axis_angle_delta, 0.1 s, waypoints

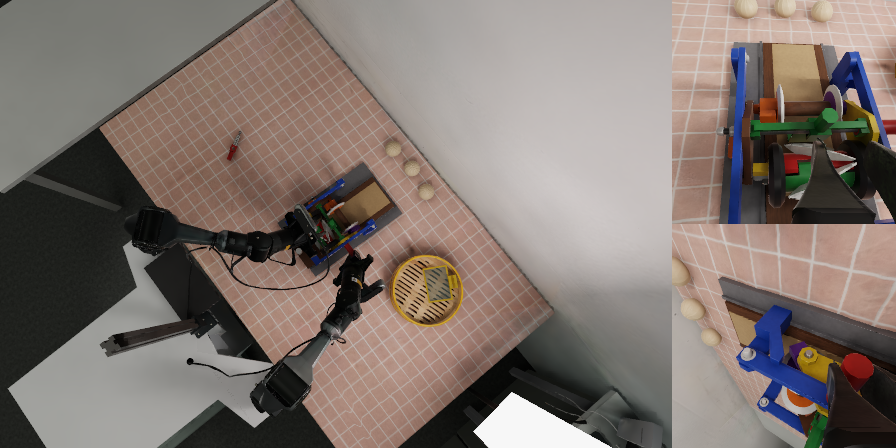R 442 -143 93, 46 45 -76, -87 5 -50, 18. L 408 -15 153, 71 -16 -69, -13 -99 10, 31. Camera 341 -178 1400, 9 11 -99, 78 -63 0

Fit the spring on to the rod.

right rotation: -0.17 -0.14 -0.97 0.3; gripper: 0.0
left position: -1.3 1.7 0.8; rotation: -0.83 0.30 -0.47 12.1; gripper: 3.2
